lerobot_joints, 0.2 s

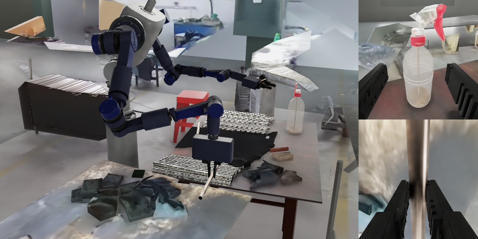R joints -54 35 90 -101 57 103 -72, 506 -580 123, 0 0 -100, 99 -15 0, 13. L joints 37 73 -57 -81 -19 10 -7, 755 303 237, 89 -44 -13, -45 -89 -1, 49. Base. Camera 614 -1971 850, -16 93 -34, 99 17 0
{"right_j1.pos": -54.1, "right_j2.pos": 35.0, "right_j3.pos": 90.1, "right_j4.pos": -101.0, "right_j5.pos": 56.8, "right_j6.pos": 103.4, "right_j7.pos": -72.2, "right_grip.pos": 16, "left_j1.pos": 37.5, "left_j2.pos": 72.8, "left_j3.pos": -56.9, "left_j4.pos": -80.6, "left_j5.pos": -19.1, "left_j6.pos": 10.0, "left_j7.pos": -7.1, "left_grip.pos": 59, "forward.pos": 0.0, "left.pos": 0.0, "turn_left.pos": 0.0}

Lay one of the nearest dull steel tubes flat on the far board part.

{"right_j1.pos": -53.9, "right_j2.pos": 32.3, "right_j3.pos": 92.0, "right_j4.pos": -93.2, "right_j5.pos": 58.2, "right_j6.pos": 101.0, "right_j7.pos": -78.6, "right_grip.pos": 0, "left_j1.pos": 37.5, "left_j2.pos": 72.8, "left_j3.pos": -56.9, "left_j4.pos": -80.6, "left_j5.pos": -19.1, "left_j6.pos": 10.0, "left_j7.pos": -7.1, "left_grip.pos": 60, "forward.pos": 0.0, "left.pos": -0.1, "turn_left.pos": 0.0}
